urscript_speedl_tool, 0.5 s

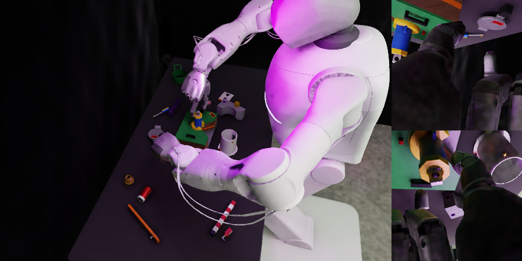R 6 841 912, -1 100 3, 73 -2 68, 47, tips -54 -65 202, -51 -122 201, -28 -77 98, -6 -78 91, 12 -85 82. L -100 875 748, -7 85 52, -88 -29 37, 37, tips -49 74 197, -48 121 197, -26 79 99, -6 81 93, 13 87 83. Camera 994, 0 72 69, 100 0 0

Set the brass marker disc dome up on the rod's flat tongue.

speedl(in_tool([0.000, 0.000, 0.000, 0.00, 0.00, 0.00]), a=5) # right
rq_move(120) # right
set_thumb([0.000, 0.000, 0.000]) # right
set_index([0.000, 0.000, 0.000]) # right
set_middle([0.000, 0.000, 0.000]) # right
set_ring([0.000, 0.000, 0.000]) # right
set_little([0.000, 0.000, 0.000]) # right
speedl(in_tool([0.247, 0.140, 0.050, 0.08, 0.63, -1.17]), a=5) # left
rq_move(160) # left
set_thumb([0.000, 0.000, 0.000]) # left
set_index([0.000, 0.000, 0.000]) # left
set_middle([0.000, 0.000, 0.000]) # left
set_ring([0.000, 0.000, 0.000]) # left
set_little([0.000, 0.000, 0.000]) # left
